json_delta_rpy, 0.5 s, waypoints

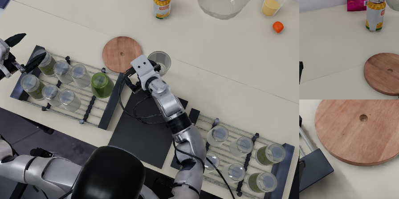R 383 119 107, 44 70 -56, 85 -52 3, 82. L 283 381 262, 92 -36 -17, -36 -93 0, 82. Camera 41 -69 1020, 27 11 -95, 38 -93 0

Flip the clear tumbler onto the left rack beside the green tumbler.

{"right": {"position": {"x": 21.2, "y": -79.0, "z": 6.3}, "rotation": {"roll": 3.8, "pitch": -0.8, "yaw": -18.8}, "grip": 1.00}, "left": {"position": {"x": 0.0, "y": -0.1, "z": 0.0}, "rotation": {"roll": -0.1, "pitch": 0.0, "yaw": 0.0}, "grip": 1.00}}
